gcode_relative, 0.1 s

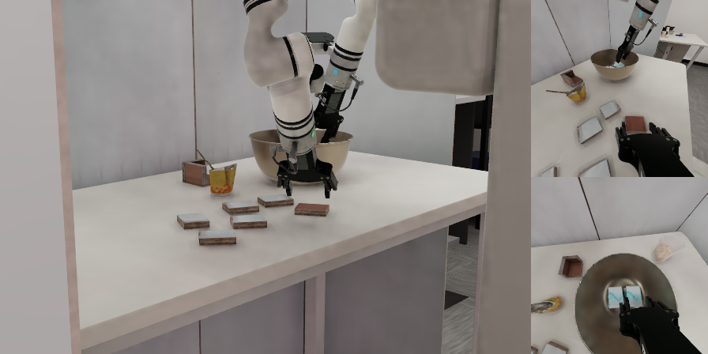R 457 -258 82, 40 -4 -91, -11 -99 0, 46. L 269 -11 50, 37 -60 -71, -85 -52 0, 61. Camera -524 913 326, 68 -70 -21, -72 -70 0

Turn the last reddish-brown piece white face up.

T1 G91 G1 X0.0 Y0.0 Z0.0 A0.0 B0.0 C0.0 S45.3
T2 G91 G1 X3.2 Y-4.6 Z-5.7 A0.0 B0.0 C0.0 S62.6
